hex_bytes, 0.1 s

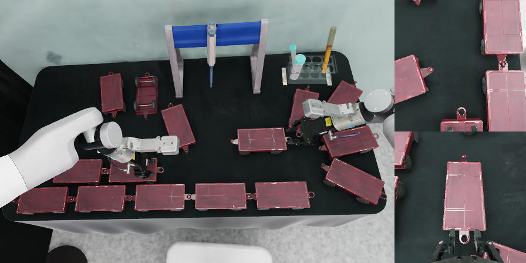R 238 821 333, -71 70 -1, -1 0 100, 31. L -203 814 241, 26 97 1, 1 0 -100, 31. Camera 886, -6 92 40, 100 7 0

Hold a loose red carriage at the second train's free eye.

7F17FA7FB80D7EE8048C882E7FD8167FF7E58118B1
